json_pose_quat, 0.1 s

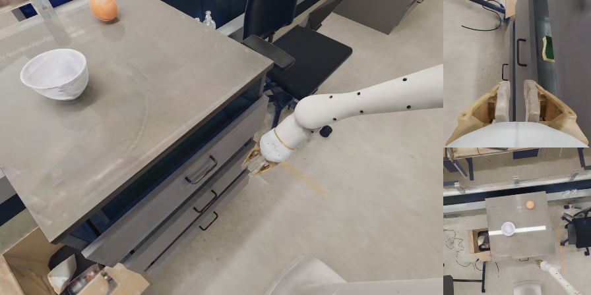R 423 -129 -262, 26 57 -78, 95 1 32, 19. Camera 246 174 402, 38 -38 -84, -71 -70 0
{"arm": {"position": [0.423, -0.129, -0.262], "rotation": [0.101, -0.628, -0.703, -0.318], "gripper": 0.019}}

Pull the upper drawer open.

{"arm": {"position": [0.422, -0.097, -0.194], "rotation": [0.070, -0.637, -0.715, -0.278], "gripper": 0.023}}
